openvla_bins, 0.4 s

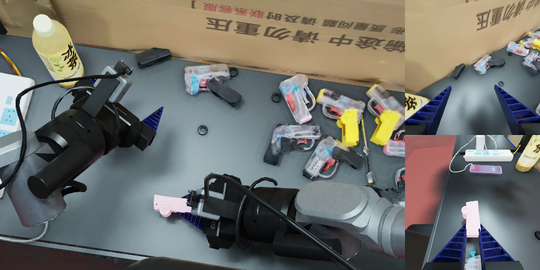R -35 126 1089, -82 0 57, 15 -96 22, 22. L -107 -69 1049, 49 -48 73, 78 61 -13, 87. Camera 1139, 0 -22 -98

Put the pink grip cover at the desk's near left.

106 133 148 128 128 130 14 128 112 140 129 123 99 208
